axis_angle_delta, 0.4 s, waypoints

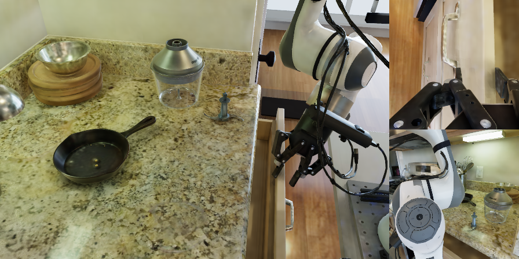R 245 -124 -53, 36 50 -79, 90 4 43, 43. Camera 315 467 517, 19 -77 -61, -97 -24 0

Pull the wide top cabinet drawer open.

position: -4.8 0.1 0.0; rotation: -0.15 0.99 0.02 6.8; gripper: 3.9
